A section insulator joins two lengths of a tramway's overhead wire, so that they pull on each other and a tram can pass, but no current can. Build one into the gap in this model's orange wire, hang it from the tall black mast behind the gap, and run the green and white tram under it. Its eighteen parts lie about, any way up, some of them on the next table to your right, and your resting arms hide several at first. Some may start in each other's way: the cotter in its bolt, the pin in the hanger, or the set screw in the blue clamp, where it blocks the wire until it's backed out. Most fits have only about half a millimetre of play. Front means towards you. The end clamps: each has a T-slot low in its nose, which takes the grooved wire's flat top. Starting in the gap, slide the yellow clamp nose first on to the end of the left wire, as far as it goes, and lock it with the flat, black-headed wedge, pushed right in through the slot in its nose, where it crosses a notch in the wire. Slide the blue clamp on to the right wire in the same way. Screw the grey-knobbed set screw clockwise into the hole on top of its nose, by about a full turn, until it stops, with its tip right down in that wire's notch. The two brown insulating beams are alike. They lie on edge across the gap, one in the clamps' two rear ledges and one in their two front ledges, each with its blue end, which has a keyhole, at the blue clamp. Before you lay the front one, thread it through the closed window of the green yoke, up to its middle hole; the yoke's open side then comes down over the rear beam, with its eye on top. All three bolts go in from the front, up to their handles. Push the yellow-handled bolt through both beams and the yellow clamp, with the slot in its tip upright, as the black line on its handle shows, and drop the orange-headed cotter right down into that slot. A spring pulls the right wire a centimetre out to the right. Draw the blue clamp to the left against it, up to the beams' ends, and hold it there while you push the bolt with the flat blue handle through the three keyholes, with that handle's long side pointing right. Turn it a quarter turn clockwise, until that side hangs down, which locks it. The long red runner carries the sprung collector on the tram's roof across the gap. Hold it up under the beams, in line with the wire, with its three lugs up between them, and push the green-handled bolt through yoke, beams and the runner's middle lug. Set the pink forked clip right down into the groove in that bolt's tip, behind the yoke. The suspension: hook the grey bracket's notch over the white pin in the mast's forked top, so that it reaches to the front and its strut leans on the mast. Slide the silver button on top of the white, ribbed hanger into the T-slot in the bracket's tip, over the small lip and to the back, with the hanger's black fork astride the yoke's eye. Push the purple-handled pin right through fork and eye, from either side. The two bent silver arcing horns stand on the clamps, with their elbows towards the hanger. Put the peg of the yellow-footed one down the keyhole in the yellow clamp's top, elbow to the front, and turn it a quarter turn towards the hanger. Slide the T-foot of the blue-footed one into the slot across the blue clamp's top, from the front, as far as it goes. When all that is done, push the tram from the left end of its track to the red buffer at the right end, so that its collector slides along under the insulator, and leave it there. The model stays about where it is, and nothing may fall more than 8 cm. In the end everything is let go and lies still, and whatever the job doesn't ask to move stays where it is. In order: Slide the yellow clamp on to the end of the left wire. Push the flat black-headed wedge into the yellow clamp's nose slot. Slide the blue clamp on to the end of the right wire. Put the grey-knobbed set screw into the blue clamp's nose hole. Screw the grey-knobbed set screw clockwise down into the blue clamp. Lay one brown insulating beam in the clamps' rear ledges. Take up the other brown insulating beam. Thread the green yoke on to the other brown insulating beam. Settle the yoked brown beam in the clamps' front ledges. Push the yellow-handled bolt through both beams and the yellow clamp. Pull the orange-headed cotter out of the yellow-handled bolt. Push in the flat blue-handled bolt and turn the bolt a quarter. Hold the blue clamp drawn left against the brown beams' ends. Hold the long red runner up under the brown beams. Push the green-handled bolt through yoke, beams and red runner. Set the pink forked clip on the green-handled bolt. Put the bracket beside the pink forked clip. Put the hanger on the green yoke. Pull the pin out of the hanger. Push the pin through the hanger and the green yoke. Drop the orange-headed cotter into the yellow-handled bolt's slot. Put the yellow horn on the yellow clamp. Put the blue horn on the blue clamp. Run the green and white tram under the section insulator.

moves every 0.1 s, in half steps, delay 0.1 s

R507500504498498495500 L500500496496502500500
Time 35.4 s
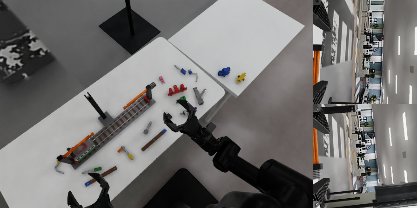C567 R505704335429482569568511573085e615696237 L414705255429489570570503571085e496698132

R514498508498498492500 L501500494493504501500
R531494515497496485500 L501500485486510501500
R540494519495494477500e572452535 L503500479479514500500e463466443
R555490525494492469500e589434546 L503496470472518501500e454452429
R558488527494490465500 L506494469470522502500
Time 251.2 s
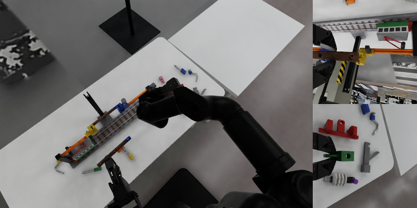C567 R522742355557576531539508408006e535644305 L445707275456541580474409533018e485702143

R444436456503526531494
R443440455503526531494
R442446452503526531494
R441442458506524531494
R438438459508528532494e488424489
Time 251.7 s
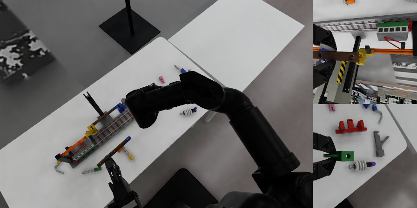C567 R511729343543588521514516402006e536632308 L445707275456541580474409533018e485702143

R435434455509530534494e502432496
R431434455508532536494e518442505
R430434453507534538494e531440510
R432436454508536539494e543432512
R437438456509538537494e551426512
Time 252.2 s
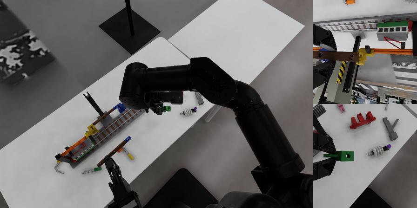C567 R498719332525595517489520403006e538619308 L445707275456541580474409533018e485702143

R445444458509538534494e555430512
R456454464508534532494
R462466461506526526494
R462472456504524525494
R458474456505524528494
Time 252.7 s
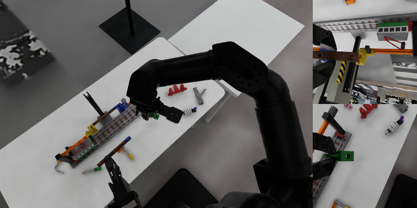C567 R484707322502598518456517412006e551606311 L445707275456541580474409533018e485702143

R458478456505526528494
R455482448503524527494
R458486452503522527494
R474492468502512517494
R481496472501508510494
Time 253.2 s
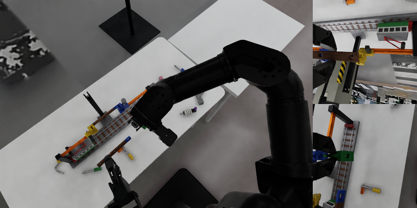C567 R474703313484596524435508424006e559603312 L445707275456541580474409533018e485702143

R477496476501510510494
R476498473501508510494
R484500480501504507494
R487502482
R487502486501502503494
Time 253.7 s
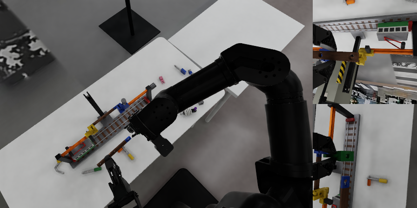C567 R469702307478594526429503429006e558604313 L445707275456541580474409533018e485702143

R487500486
R488500484499502502494
R491500488
R491500491
R490500490
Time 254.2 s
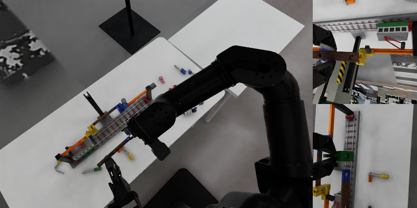C567 R467702305477594527428502431006e556604312 L445707275456541580474409533018e485702143

R491500491
R496500495
hold
hold
R496500498501500503494
R496500495
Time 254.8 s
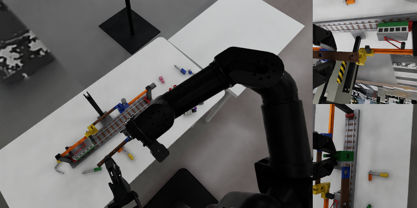C567 R466702304476593527428502431006e555604312 L445707275456541580474409533018e485702143

R495502493500502504494
R492502493
R493502492
R492500493
R490498492
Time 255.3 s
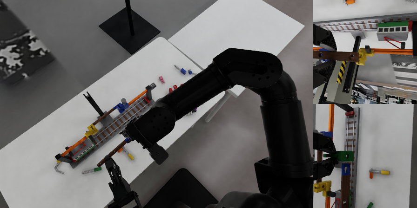C567 R465703302475593527427500431006e554605312 L445707275456541580474409533018e485702143

R489498494
R489500492
R487500491
R490498492
R490498490 L504498502
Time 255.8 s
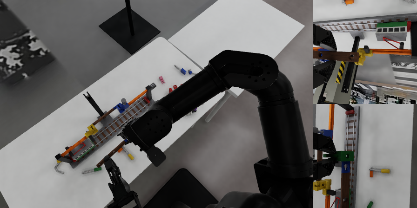C567 R463703301475593528427501432006e552605311 L444707274456542579474409533018e485702143

R487498486 L504498502
R487498486 L504498502
R489498487 L505498503
R491498488 L505498503
R491496488 L505498503
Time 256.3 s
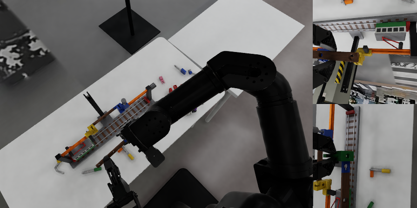C567 R462703301476593528426502432007e551605311 L444707274455542579474409533018e485702143

R491496488 L508498502
R491496488 L508498502
R492496489 L507498504
R492498489 L507498504
R492498489 L507500504
R492496489 L507500504
R492496489 L507500504
R492498489 L507498504
R492496489 L507498504
R494500494 L507500504
R496502500 L507500504
R496504503496500503494 L507500504
R498506504495500502494 L507498504
R499508506492498502494 L507498504
R501504507495498502494 L505498503
R502502505
